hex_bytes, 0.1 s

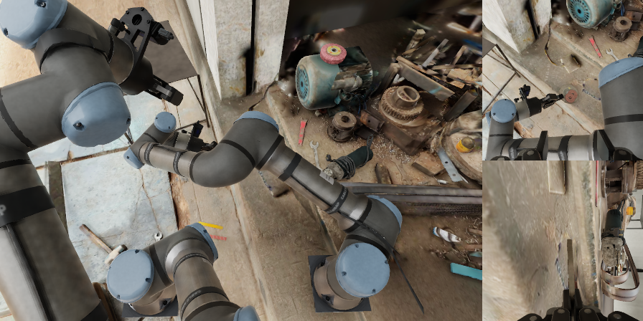R -60 1030 629, 93 34 -14, 34 -94 -6, 6. L -158 471 446, 28 87 41, 83 -1 -55, 51. Camera 1051, 0 86 51, 100 0 0

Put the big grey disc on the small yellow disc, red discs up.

8A69218187F986B7D7FFF8008008008008008006CC
